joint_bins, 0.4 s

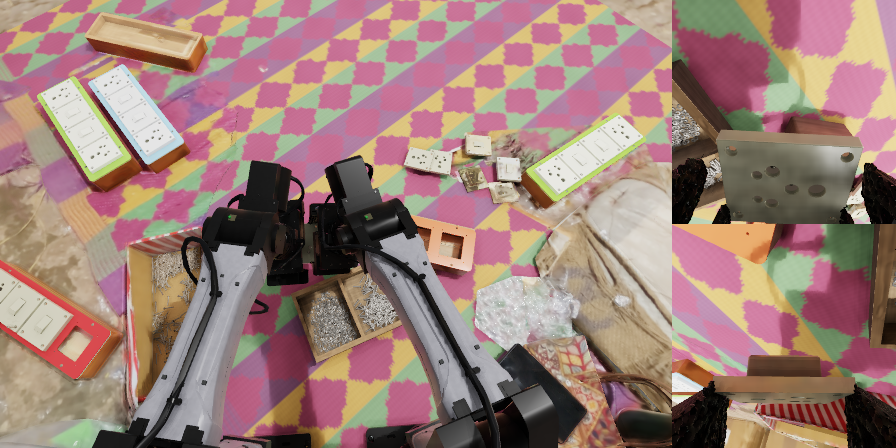R joints 16 98 79 -50 -21 107, 356 19 137, 22 43 -87, -97 0 -24, 72. L joints -11 96 79 -56 9 -102, 355 55 129, 23 -20 -95, 97 1 24, 93. Camera 145 -1 764, 36 -3 -93, -7 -100 0

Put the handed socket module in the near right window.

128 128 128 128 128 128 166 128 127 128 128 129 128 252
